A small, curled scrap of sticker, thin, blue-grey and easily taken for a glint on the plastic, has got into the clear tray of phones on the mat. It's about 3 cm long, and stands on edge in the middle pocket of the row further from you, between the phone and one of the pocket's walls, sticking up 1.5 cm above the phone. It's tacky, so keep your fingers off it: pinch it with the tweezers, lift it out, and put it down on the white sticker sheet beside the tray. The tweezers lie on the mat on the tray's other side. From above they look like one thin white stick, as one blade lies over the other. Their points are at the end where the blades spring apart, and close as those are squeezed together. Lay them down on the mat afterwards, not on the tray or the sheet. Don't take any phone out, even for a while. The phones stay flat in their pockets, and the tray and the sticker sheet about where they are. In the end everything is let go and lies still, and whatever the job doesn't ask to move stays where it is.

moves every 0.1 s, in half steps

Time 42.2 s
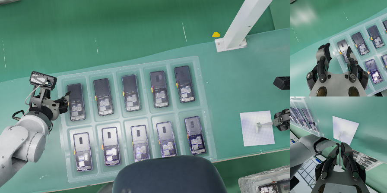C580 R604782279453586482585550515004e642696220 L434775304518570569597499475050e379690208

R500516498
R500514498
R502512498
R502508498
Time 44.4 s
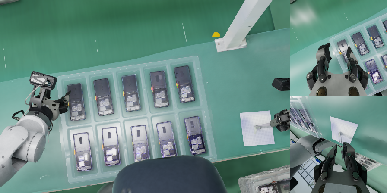C580 R604785279453586481586550515015e642696221 L434775304518570569597499475050e379690208

R500500502500500500494
R500500502500500500495
hold
hold
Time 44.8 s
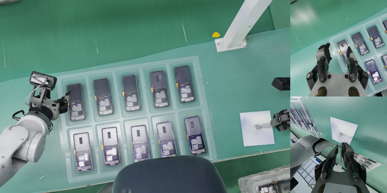C580 R604785279453586481586550515009e642696221 L434775304518570569597499475050e379690208

hold
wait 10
R500500500500500500506
R500500500500500500506
R500500500500500500505
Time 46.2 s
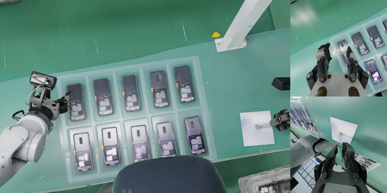C580 R604785279453586481586549515014e642696221 L434775304518570569597499475050e379690208

hold
hold
hold
hold
R500500500500500500491
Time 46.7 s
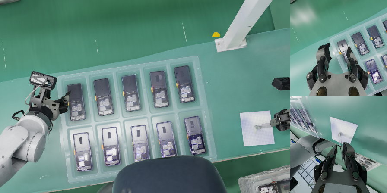C580 R604785279453586481586549515013e642696221 L434775304518570569597499475050e379690208

R500500500500500500491
R500500500500500500495
hold
hold
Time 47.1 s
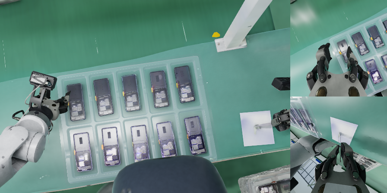C580 R604785279453586481586549515005e642696221 L434775304518570569597499475050e379690208

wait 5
R500498502
R501498506
R501496510
R500496514
R498496512
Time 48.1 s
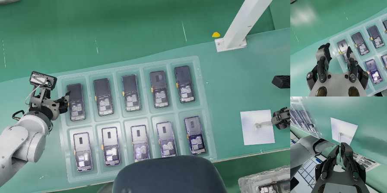C580 R604785281453586481586550515005e642696223 L434775304518570569597499475050e379690208

R500494512
R500492512
R500494512
R499496506
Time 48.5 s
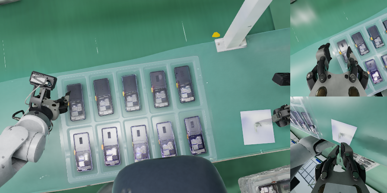C580 R604784283453586481586549515004e641696224 L434775304518570569597499475050e379690208

hold
hold
hold
R499490506
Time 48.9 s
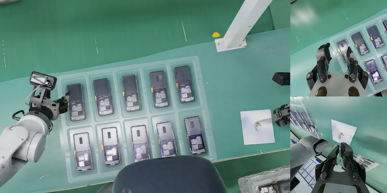C580 R604784283453586481586549515004e641696224 L434775304518570569597499475050e379690208

R499482510
R495476520518498502496
R492474527532496502500
R486482528538496503500
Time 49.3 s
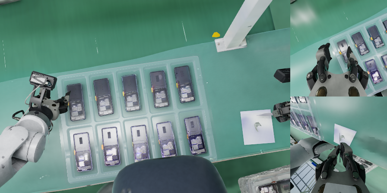C580 R602779287452588493585548523002e642695220 L434775304518570569597499475050e379690208

R480490532538496503500
R476498529536496503500
R474504529536496503506
R474508527534496503500
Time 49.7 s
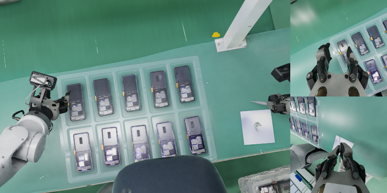C580 R598779295451586516583541538002e643695214 L434775304518570569597499475050e379690208

R474510525534494501500
R474510525534494501500
R473510523534494503500
R473510523534496503500
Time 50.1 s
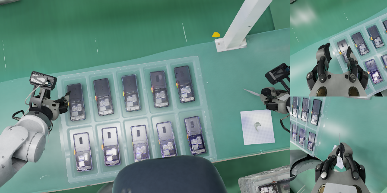C580 R593779302449578536581529550002e643694212 L434775304518570569597499475050e379690208

R473512523534496503500
R473514523534494503500
R473518521532494502500
R473522521532494502500
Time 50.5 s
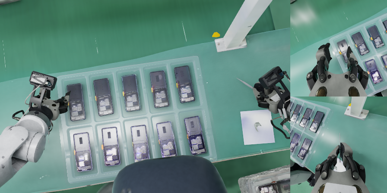C580 R587781309447565554579516559002e643695213 L434775304518570569597499475050e379690208

R475526519534494503500
R480536513534496503500
R485542508530496502500
R490534499516496500500
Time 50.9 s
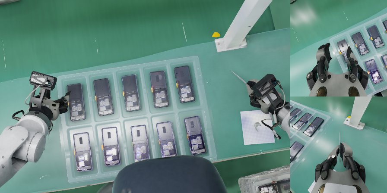C580 R584786313444550566577503563002e642697220 L434775304518570569597499475050e379690208

R492530497504496499500
R494524501502498500500
R494524501
R496522499502500500500
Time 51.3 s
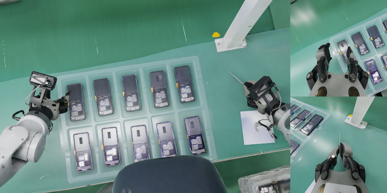C580 R583790314444548567577501564002e641699224 L434775304518570569597499475050e379690208

R496514497
R499514496
R500514498
R500510498
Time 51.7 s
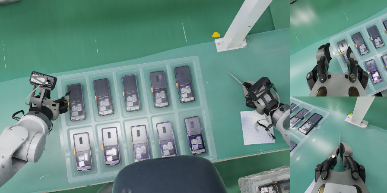C580 R583792314444548567577501564002e641700225 L434775304518570569597499475050e379690208

R499512496
R499514496
R501512496
R500506498
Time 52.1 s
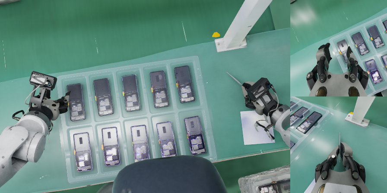C580 R583793314444548567577500564002e640701226 L434775304518570569597499475050e379690208

hold
hold
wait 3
R500502498500500500540
R500500498500500500540
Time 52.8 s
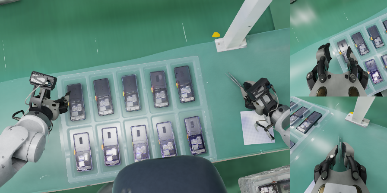C580 R583794313443548567577501564021e640701227 L434775304518570569597499475050e379690208

R500500498500500500538
R500500500500500500519
R500500500500500500507
hold
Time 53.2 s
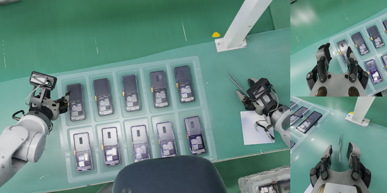C580 R583794313443548567577501564049e641700226 L434775304518570569597499475050e379690208

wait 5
R505476495500500500508
R510452489500500500508
R513414492502500500538
R513390494502500500534
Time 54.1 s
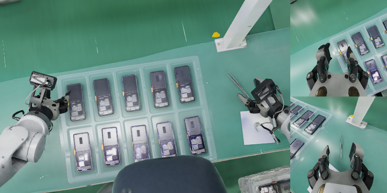C580 R584784310443549566576502565076e642697217 L434775304518570569597499475050e379690208

R512376500504502501540
R512374502504502501536
R508396503504502501525
R507416505504502501511
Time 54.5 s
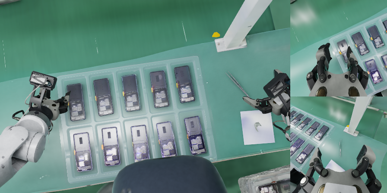C580 R585763310443549566577502564118e643692203 L434775304518570569597499475050e379690208

R502456502
R502480502
hold
hold
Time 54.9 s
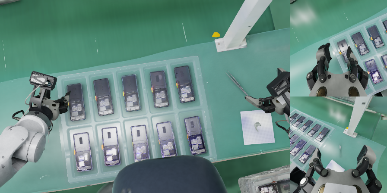C580 R586759310443548567577501564120e642692200 L434775304518570569597499475050e379690208

hold
hold
hold
hold
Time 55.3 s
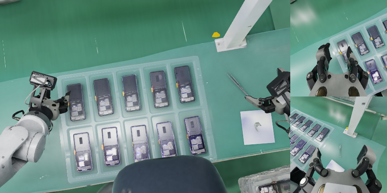C580 R586759310443548567577501564120e642692200 L434775304518570569597499475050e379690208

hold
hold
hold
hold
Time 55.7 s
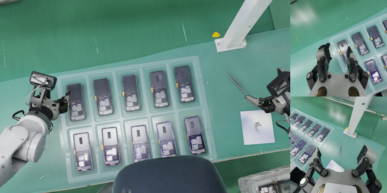C580 R586759310443548567577501564120e642692200 L434775304518570569597499475050e379690208

hold
hold
hold
hold
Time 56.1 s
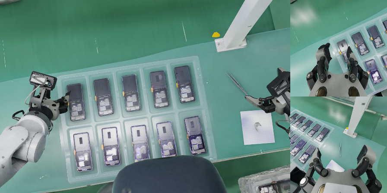C580 R586759310443548567577501564120e642692200 L434775304518570569597499475050e379690208

done
